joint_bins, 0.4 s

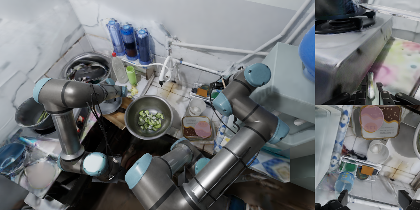R joints 45 -127 110 -94 -71 -41, 370 -350 426, 47 -1 -88, 1 100 0, 88. L joints 85 -59 111 -101 -43 45, 448 575 25, -37 77 -51, 92 39 -7, 20. Camera -114 -50 1077, 49 3 -87, 6 -100 -1

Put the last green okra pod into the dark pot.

128 128 128 128 128 128 255 129 129 127 127 126 130 61
